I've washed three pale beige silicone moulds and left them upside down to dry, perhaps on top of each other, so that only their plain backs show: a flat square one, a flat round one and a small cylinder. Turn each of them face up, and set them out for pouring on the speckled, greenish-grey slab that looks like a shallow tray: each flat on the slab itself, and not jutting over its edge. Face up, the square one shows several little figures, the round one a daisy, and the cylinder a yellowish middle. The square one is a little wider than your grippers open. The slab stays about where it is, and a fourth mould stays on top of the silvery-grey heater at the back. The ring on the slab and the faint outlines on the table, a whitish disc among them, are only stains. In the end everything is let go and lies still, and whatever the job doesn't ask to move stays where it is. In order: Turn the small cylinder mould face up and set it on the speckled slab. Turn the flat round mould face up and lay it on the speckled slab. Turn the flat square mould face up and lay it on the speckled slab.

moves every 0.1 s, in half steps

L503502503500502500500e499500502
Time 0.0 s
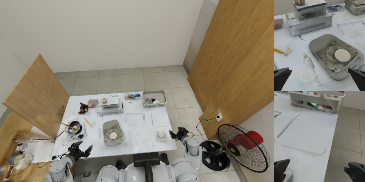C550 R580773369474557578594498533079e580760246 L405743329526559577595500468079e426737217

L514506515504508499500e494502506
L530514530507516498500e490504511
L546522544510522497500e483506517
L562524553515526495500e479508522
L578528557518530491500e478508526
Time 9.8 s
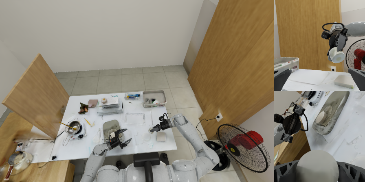C550 R526764361409538483522580556046e615735301 L483760353588487545546507412079e413748248

R479494499481508510490 L509500503503504499500
R475490500478510514490 L511500504503504497500
R483496500483508511490 L509500503
R483494500483508511490 L508498501503504499500
R475490500478510514490e499502497 L510496501504504499500
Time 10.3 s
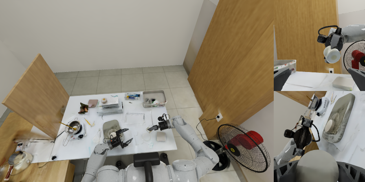C550 R520761361404524486516590540046e615736301 L485760354589484542544509411079e414750250

R478494497483508511490 L507496505503502499500
R480494497483508511490 L508496503503504497500
R473488497480510516490 L508494503503504497500
R478492497483508513490e504494501 L506492502
R480492497483508511490e511484506 L504492501503504499500
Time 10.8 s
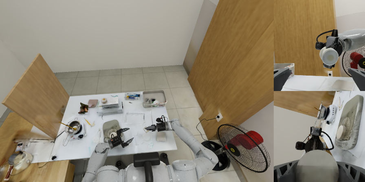C550 R514758361401510491507597523046e614737300 L487759354590482539542510410079e415751252

R481494500481508510490 L506490502505504498500
R480492497483508513490 L505490504
R487498495491504507490e506488506 L504494501
R487496495489504507490e509482510 L504494501503504499500
R489490500487506508490 L506494502
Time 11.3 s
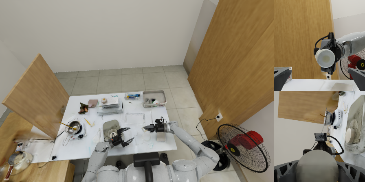C550 R511756361400500497500599510046e616735300 L488757354591480537539512409079e415752254

R488490498487506508490 L505494504
R488492498488506509490 L504494501503502499500
R490494499488504509490 L504492501
R492494497489504507490e507488505 L504492501503502499500
R492492497489504507490e509484505 L504494501
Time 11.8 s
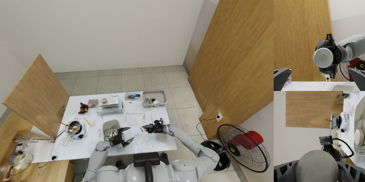C550 R508754361400492503492600500046e616734300 L489756354591479535538513409079e416752255

R494492498492504506490 L504494501501502498500
R494492500492504506490 L504494501501502498500
R496494499492504504490 L504496501503502499500
hold
R499498497497502503490
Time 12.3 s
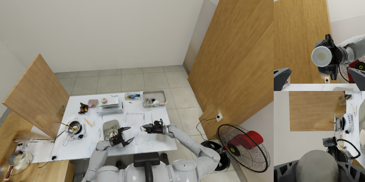C550 R507752361401489506489599495046e617733300 L489755354591477534537513408079e416753256

R498496499494502504490 L502496501
R496494499494502504490e504488506 L502496501501502498500
R496494499494502504490e506486506 L502496501
R498494499495502502490
R498492499495502502490 L502498501
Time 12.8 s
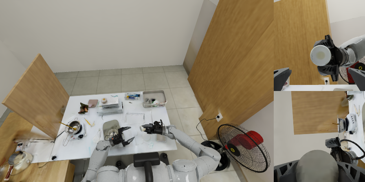C550 R507751361401486509485598490046e618732300 L490754354591477533537513408079e416753256

R498494499494502504490 L502496501503502499500
R498494499494504504490 L504496501
R498496499494504504490 L501496503
R499496497494502504490 L502498501
R498498499
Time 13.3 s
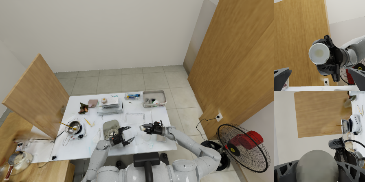C550 R506749361402483512481597486046e618732299 L490754354592476532536514408079e417754257

hold
hold
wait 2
L541492516e517514519
L614472542e549538549
L634458541e556542558
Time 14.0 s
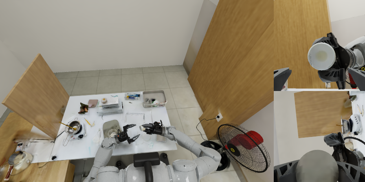C550 R506749361402483513481597485046e618732299 L504751360592477533537514408079e421757261

L574466518e530520534
L518490504
hold
hold
hold
L500502500500500500460
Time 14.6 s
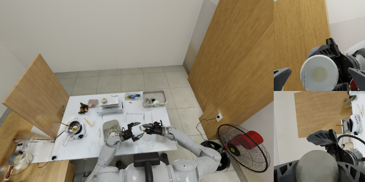C550 R506749361402483513481597485046e618732299 L510748361592476532536514408072e425760265

L500500500500500500460
L500500500500500500460
L500500500500500500460
L500500500500500500460
L500500500500500500460
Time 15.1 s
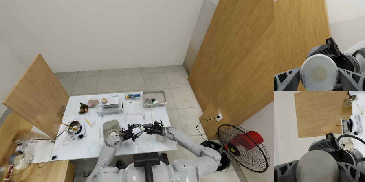C550 R506749361402483513481597485046e618732299 L510749361592476532536514408045e425760265

hold
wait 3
R500500500500500500527
R500500500500500500527
R500500500500500500523
R500500500500500500505
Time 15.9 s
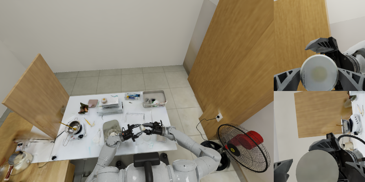C550 R506749361402483513481597485071e618731299 L510749361592476532536514408045e425760265

hold
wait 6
R524504498e510490491
R579510492e528468476
R622516490e540448463
R606516493e534452470
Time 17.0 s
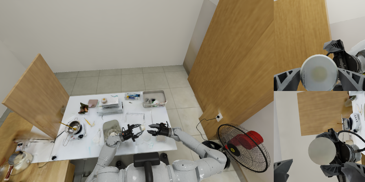C550 R522750359402481512480597485072e623726295 L510749361592476532536514408045e425760265

R552510497e516476484
R513504498
hold
hold
hold
L502504501499502502490e498498506
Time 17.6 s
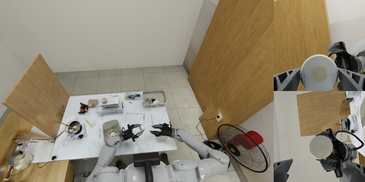C550 R526751359402482513481597485072e624724293 L510749361592476532536514408045e425760265

L508514501499506508490e492494518
L514530503496512518490e481488536
L514546507495518528490e473480552
L509558512494520536490e467470565
L493570519491520544490e460460571
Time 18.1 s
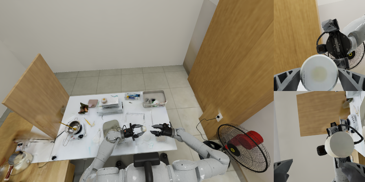C550 R526751359402483513481597485072e624724293 L512760363598499520520515403045e419754276

L470580525488518551490e457448574
L439584534489514555490e453436573
L408582546488506559490e453426566
L375574556485498562490e454418558
L346556558483492560490e456414546
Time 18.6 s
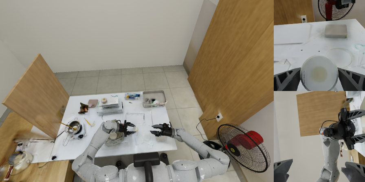C550 R526751359402483513481597485072e624724293 L491781373586550509507507400045e407737292

L325536559484484558490e458412534
L313516555485478554490e463414521
L312496547488474547490e467420510
L320482537488470540490e472430501
L337476523489472532490e478440497
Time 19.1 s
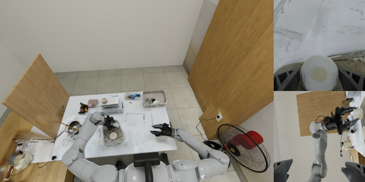C550 R526751359402483513481597485072e624724293 L445783384555582515527500404045e399718296

L368472515492476523490e483452494
L400476507494480517490e486466491
L440484502497486509490e492480493
L477492500499494504490e497492497
L494498498
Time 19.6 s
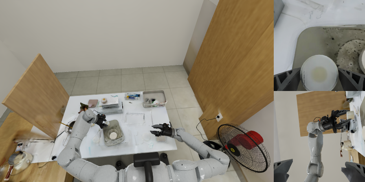C550 R526751359402483513481597485072e624724293 L427779385544588518538500408045e396711295

hold
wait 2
L496510501
L490522503
L490530503
L491532501
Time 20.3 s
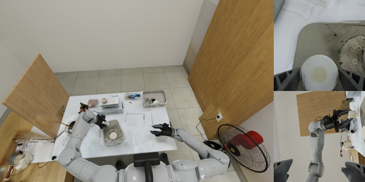C550 R526751359402483513481597485072e624724293 L426783386543588518538500408045e397712296

L489530502
L489530502
L494530500
L498528499
L501522498
